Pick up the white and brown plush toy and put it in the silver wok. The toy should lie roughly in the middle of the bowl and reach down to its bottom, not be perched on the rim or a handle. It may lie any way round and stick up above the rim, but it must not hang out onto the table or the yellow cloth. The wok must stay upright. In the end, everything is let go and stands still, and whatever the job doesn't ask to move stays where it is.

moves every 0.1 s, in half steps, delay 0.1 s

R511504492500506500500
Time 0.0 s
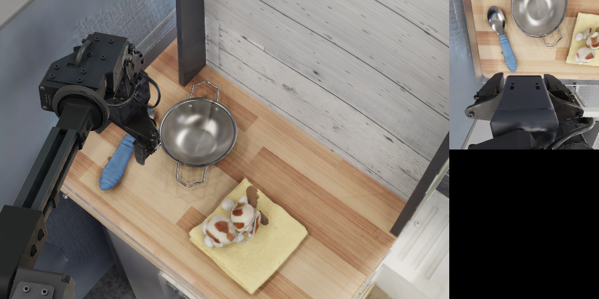C565 R475681339497600497420500560056

R519512484500508500500
R547520467500520500500
R567528455502532498500
R579536446504538497500
R583540443502538498500
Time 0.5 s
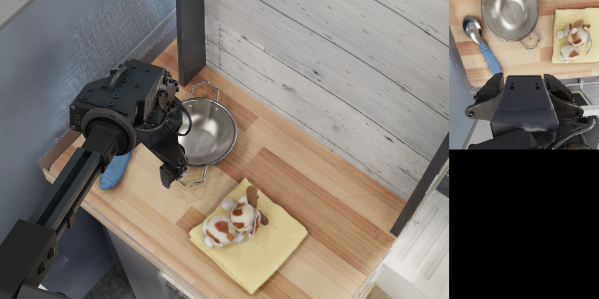C565 R485685333497600498431499572056

R577550447500536498500
R568556452502536498500
R538552466500526498500
R517544481498516500500
R502526491496506501500
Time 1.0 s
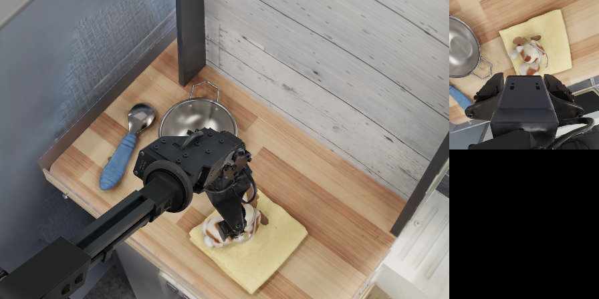C565 R500695323501600503452498588056

R497514494
R497508496
R497508496
R497508496
R497508496
R498506498
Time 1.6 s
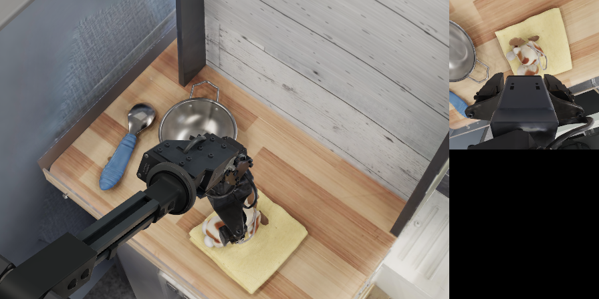C565 R501697323501600502454499589056

R498504498
hold
hold
hold
R500508500
R502516500
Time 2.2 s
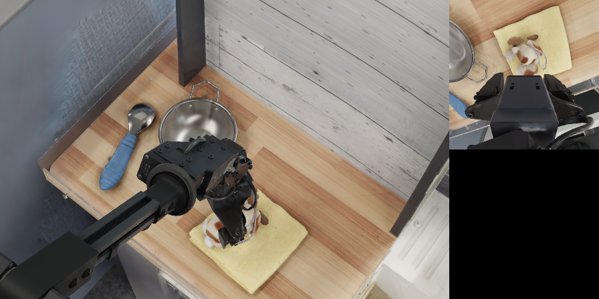C565 R501697323501600502454499589056

R500532498
R500544498
R497544496
R498538498
R498526498
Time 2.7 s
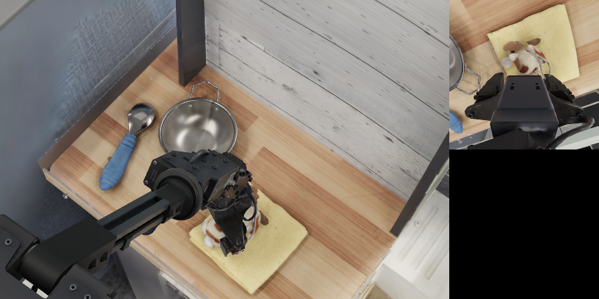C565 R501706323502600502454499589056

R498518498
R498508498
hold
hold
hold
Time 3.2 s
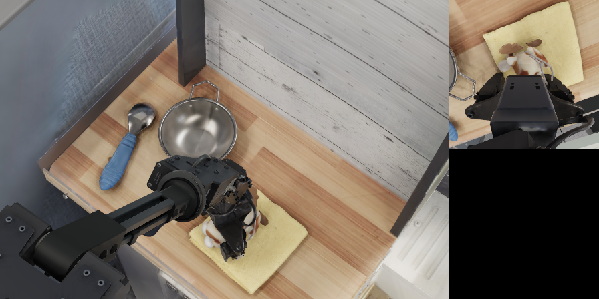C565 R501709322501600501454500589056

hold
R500500500500500502460
R500500502500500502460
R500500500500500500460
R500500500500500500475
R500500502500500500475
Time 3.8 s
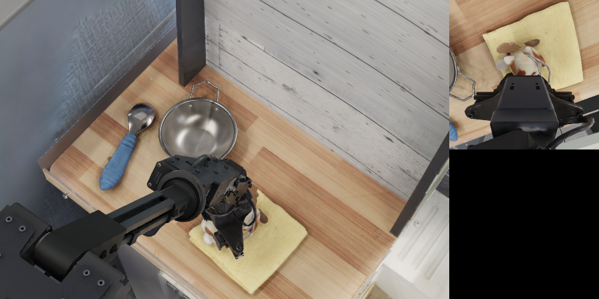C565 R501709322501600501454500589026

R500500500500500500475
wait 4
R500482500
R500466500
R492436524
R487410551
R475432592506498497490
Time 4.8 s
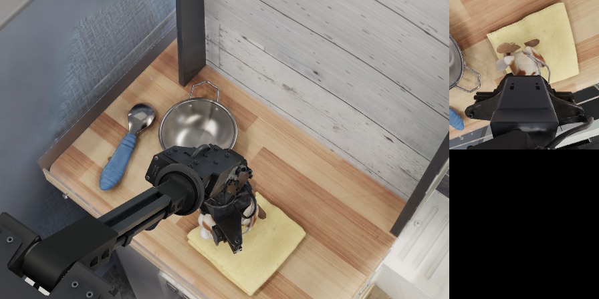C565 R500702324499600499455501590026

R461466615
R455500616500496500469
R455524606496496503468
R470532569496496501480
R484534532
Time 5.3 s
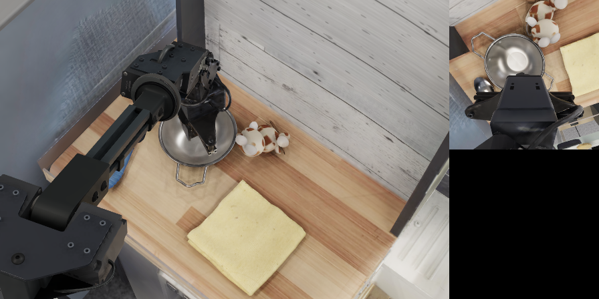C565 R493697350500600502455498589000

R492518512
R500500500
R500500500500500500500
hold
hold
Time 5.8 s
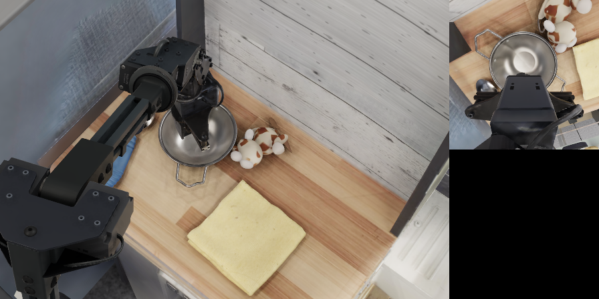C565 R491701352499600499454500589000

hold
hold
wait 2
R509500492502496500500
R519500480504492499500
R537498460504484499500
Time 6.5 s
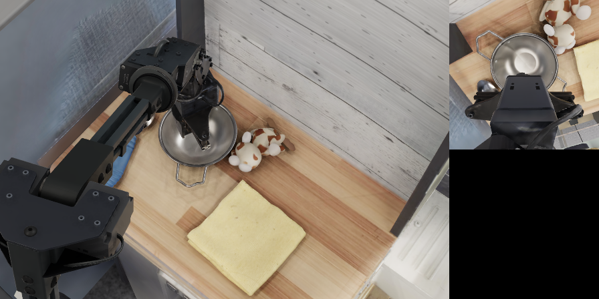C565 R491701352500600500453500588000

R553496445500478500500
R555504447502480500500
R548518452502482500500
R529530468500492500500
R512536486
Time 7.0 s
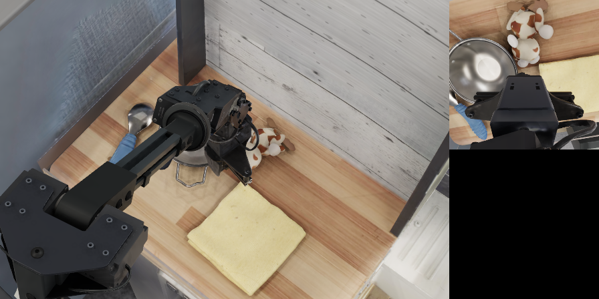C565 R502704341501600501437500578000

R501530494
R499526494
R504514499498518502500
R506508501498538502500
R513502504498562502500
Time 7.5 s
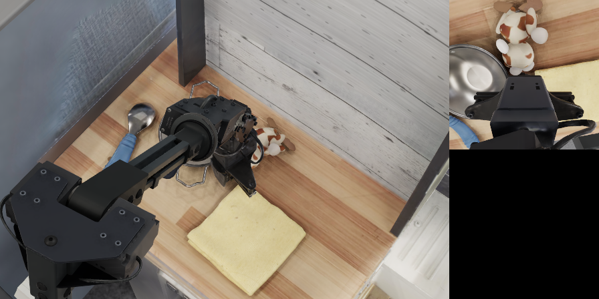C565 R503710340501600501443500582000

R519500504500574502500
R525498503500578500500
R526500499498582500500
R526500495498580502500
R527500493498578502500
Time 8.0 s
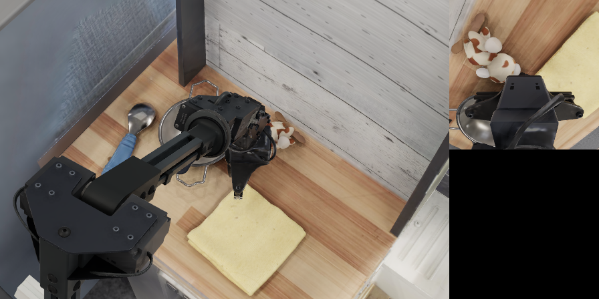C565 R507710342501600503512496599000

R531498492498578500500
R531498490496576501500
R527498491498570500500
R525500491498564500500
R519500490498546500500
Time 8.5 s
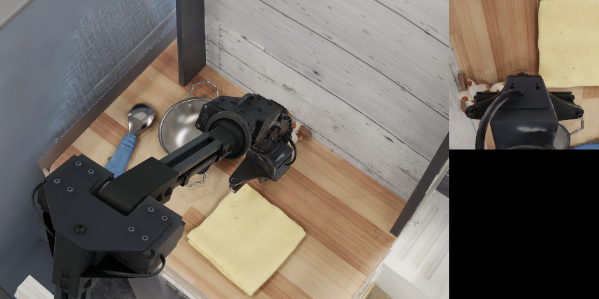C565 R513710342501600503574497567000

R515500491498532500500
R509498492496516501500
R505498495
R504498497
R503498495
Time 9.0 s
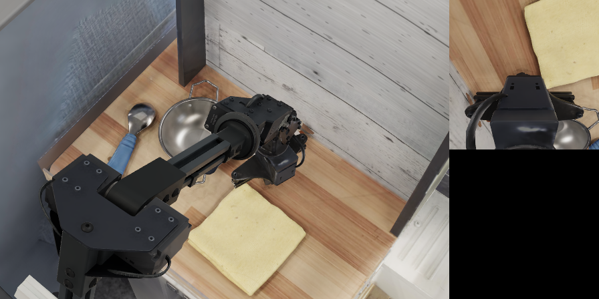C565 R515710341501600503585498552000

R503498493
R503498495
R501500496
hold
hold
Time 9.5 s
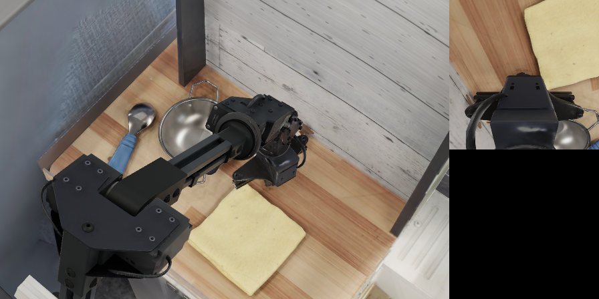C565 R516710341501600502585498552000

hold
R500494500502486498540
R500486498502472498540
R499472496501442494540
R499460496502416489525
R496452499502406487512
R496450501502402487500
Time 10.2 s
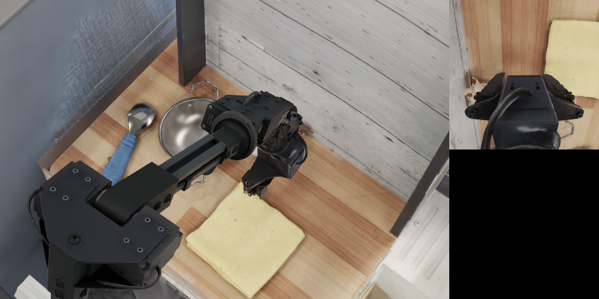C565 R516705340506600503552494585053

R495460517502402487500
R496470533502402487500
R496488542502406489500
R495496550504410489500
R493500538505436493500
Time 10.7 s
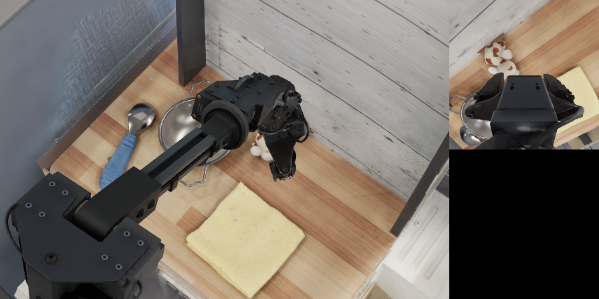C565 R517697344512599510464495593055

R493506528504462497500
R495504515502480500500
R494502511504494499500
R494500509
R495500507
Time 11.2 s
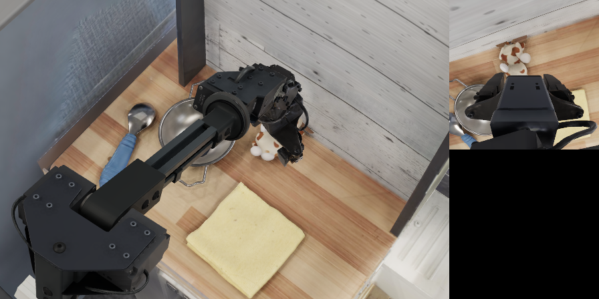C565 R517697348512598513442496582055

R493500507
R495500507
R495500505
hold
hold
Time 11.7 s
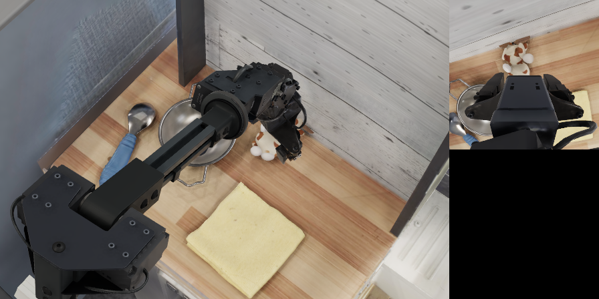C565 R517697349512598514442495581055

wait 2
R498506502498488502493
R497512505497476507493
R493528503490454514495
R493538505487434517500
R498548502490462512500
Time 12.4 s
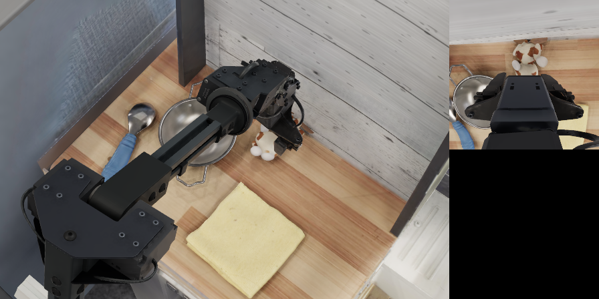C565 R514701351503599514420494560049

R506548497495496505500
R505540495
R504534497
R504524497
R503516495
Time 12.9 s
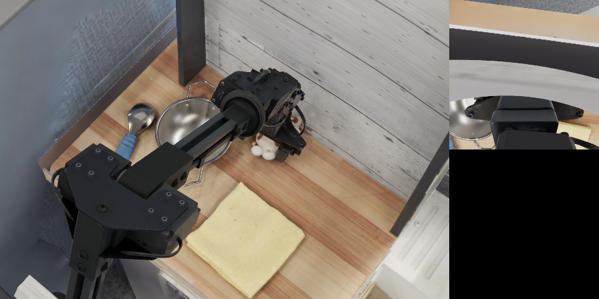C565 R515710352498599511415493552048

R503510495
R503506495
R501506496
R501506494
R503504495
R503504495
R501504496
R501504496
R501504496
R501504496
R502504498
hold
R503506495
R505510493
R505508493
R503506493
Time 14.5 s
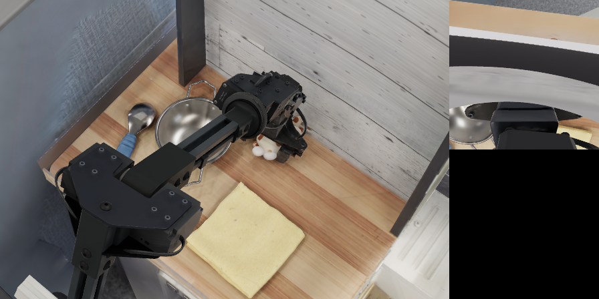C565 R515710352498599512415492552048

R501506494
R501506494
R501506494
R501508494
R501506496
R501506494
R501506494
R501504496
R501506494
R501506494
R501506494
R501506494498500502460
R501506494498500502460
R496506499498502502467
R494504501498500500474
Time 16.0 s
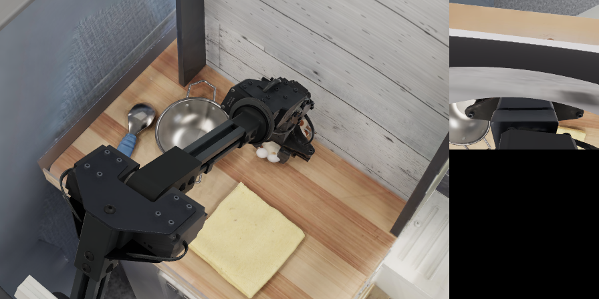C565 R518710351499599513415492553027

R494504499498498500474
R494504501498498502474
R494504501
R496502501
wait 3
R498490500
R498478500498500498490
R494448499
R490422500495498497490
R471414510500500492490
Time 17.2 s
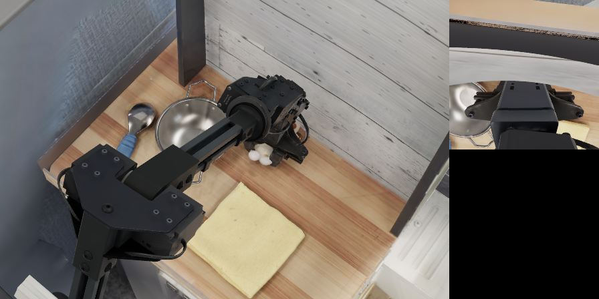C565 R514710349494600506415492552027

R452418517504500491490
R437436520504498491490
R428460518500498492490
R430478515500496492490
R432488517502496491490
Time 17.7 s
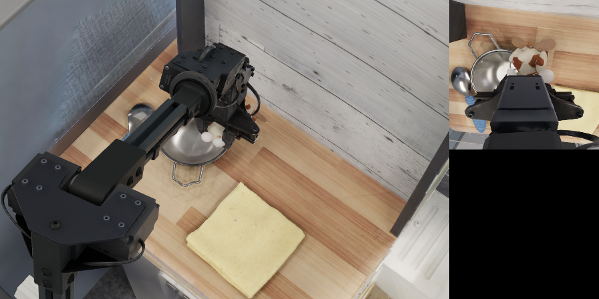C565 R498701351496600501415496553027

R458494514505498493490
R483494516507498495490
R500488512507500495490
R510480510507500495490
R512478510509502496490
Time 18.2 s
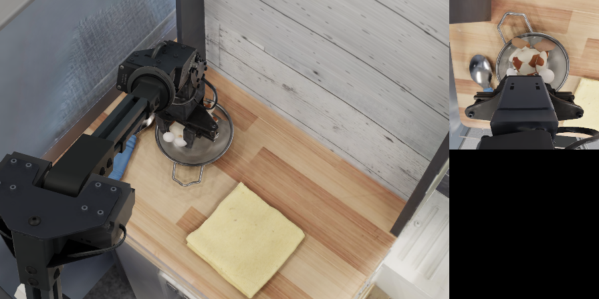C565 R489704352498600498414499551027

R512478510509502496490
R512478508509502496490
R510478508507502497490
R509482506506502497490
R507488505
R505492503
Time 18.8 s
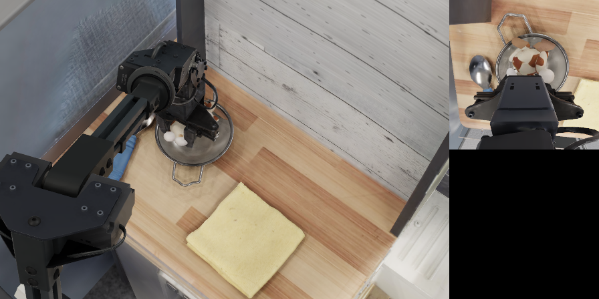C565 R489703352498600499414499551027

R502494502
R502496502
R502496502
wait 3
R503506504
R505516505
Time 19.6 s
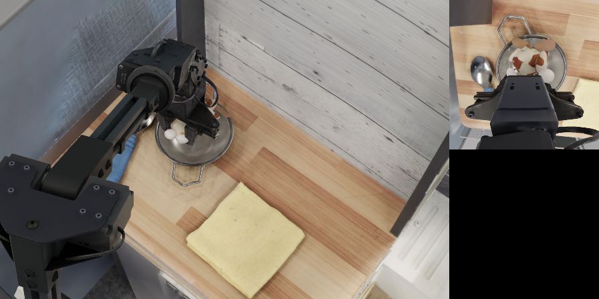C565 R489702353499600500414499551027

R505528505
R507536507
R502534502
R500524500
R500514500
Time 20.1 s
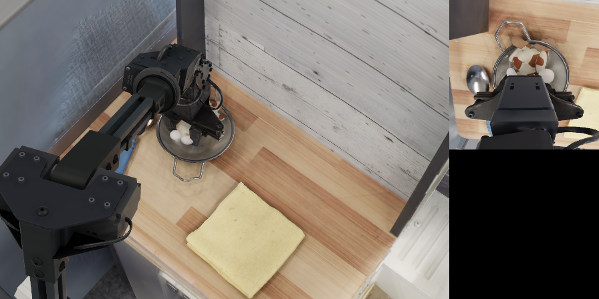C565 R491707354500600502415499552027

R500508498
R500506498
R498506498
R498506498
R500506498
R500506500
R498506500
hold
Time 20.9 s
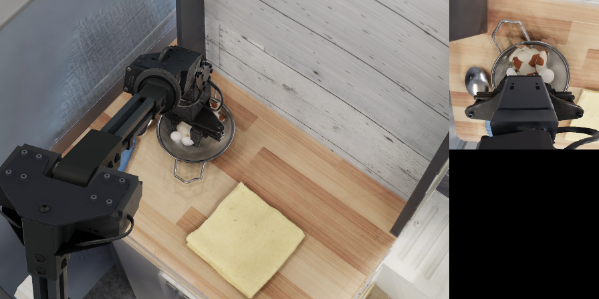C565 R491708354500600501415499552027

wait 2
R500500500500500500514
R500498500500500500514
R500494500500500500511
R500488500
R500464500
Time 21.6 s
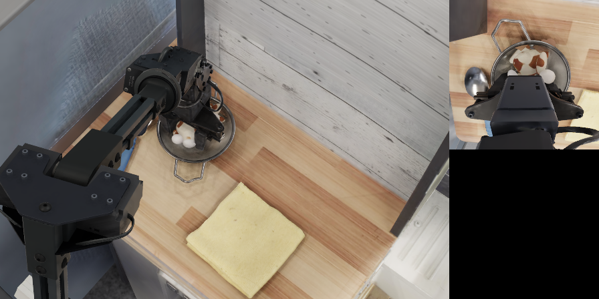C565 R491708354500600501415499552039

R500442500
R500424502
R503416504
R502438502
R502458500
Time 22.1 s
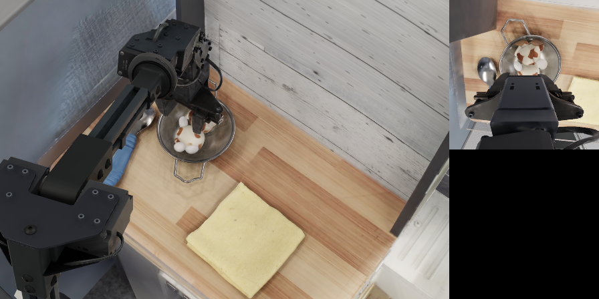C565 R491695355499600501414499552039

R502478498
R502488498
R502492498
R502492498
R502492498
R502492498
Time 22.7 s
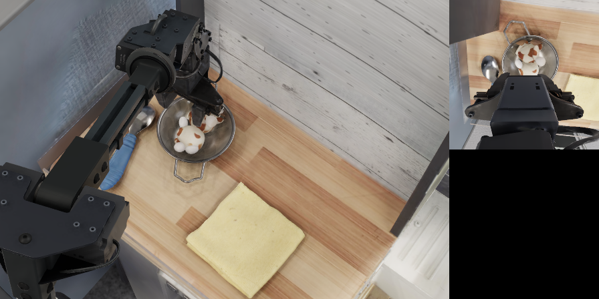C565 R491692355499600501414498552039

R502494498
hold
hold
hold
hold
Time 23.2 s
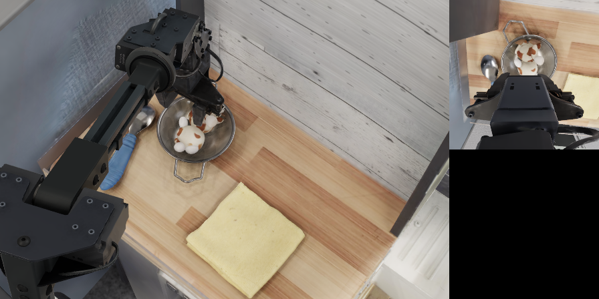C565 R491691354499600501414499552039

hold
hold
hold
hold
hold
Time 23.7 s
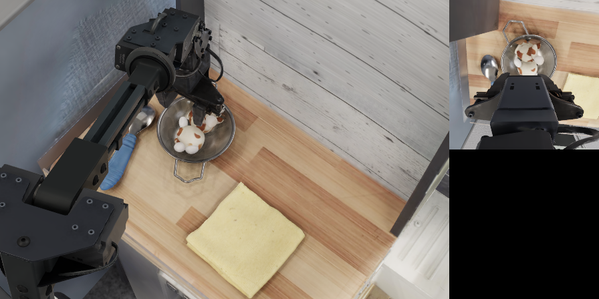C565 R491691354499600501414499552039

hold
hold
hold
hold
hold
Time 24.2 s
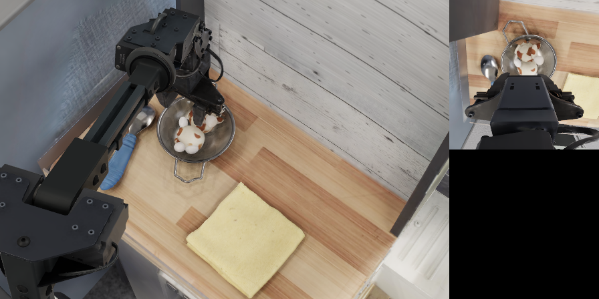C565 R491691354499600501414499552039

done
